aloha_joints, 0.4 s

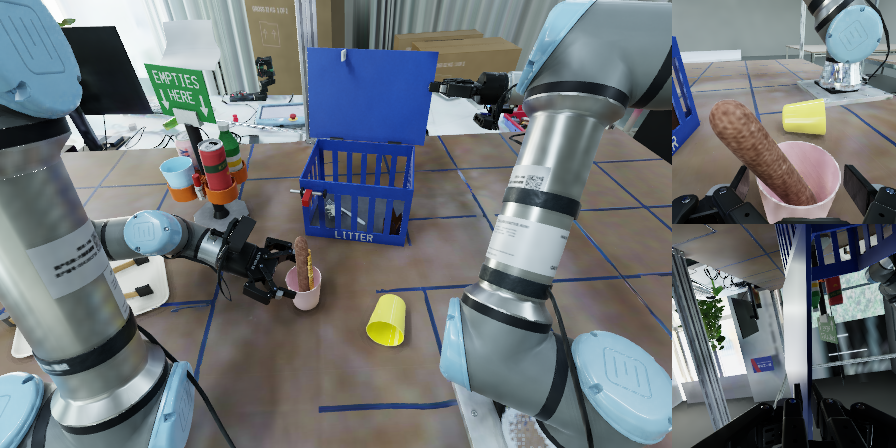R joints 61 -51 62 -8 -21 8, 675 -305 331, 15 99 2, -97 14 20, 13. L joints -84 -106 -139 -73 28 141, 302 31 80, -24 -92 -31, -97 25 0, 84. Camera -144 -25 651, 73 -3 -68, -6 -100 -2
[-1.469, -1.850, -2.421, -1.278, 0.482, 2.462, 1.00, 1.065, -0.890, 1.076, -0.141, -0.370, 0.132, 0.16]

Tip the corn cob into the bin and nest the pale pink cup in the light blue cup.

[-1.483, -1.866, -2.427, -1.241, 0.473, 2.444, 1.00, 1.065, -0.890, 1.076, -0.141, -0.370, 0.132, 0.15]
